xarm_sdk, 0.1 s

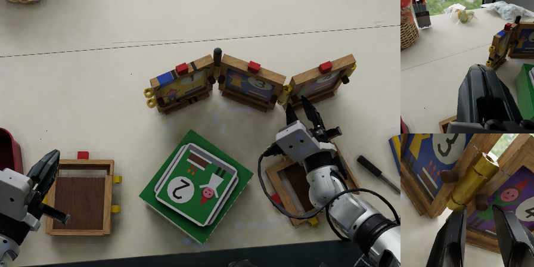R 381 -172 68, 97 18 -18, 25 -78 58, 24. L 278 216 197, 87 -44 -21, -45 -89 1, 0. Camera 85 14 946, 28 -2 -96, -6 -100 0
right.set_servo_cartesian([380.9, -172.0, 68.2, 107.2, -52.8, 86.6])
right.set_gripper_position(252)
left.set_servo_cartesian([278.0, 215.9, 196.9, 178.1, -78.1, -24.7])
left.set_gripper_position(0)

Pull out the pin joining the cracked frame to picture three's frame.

right.set_servo_cartesian([370.0, -173.7, 72.3, 106.5, -53.1, 87.1])
right.set_gripper_position(258)
left.set_servo_cartesian([278.0, 215.9, 196.9, 178.6, -78.2, -25.2])
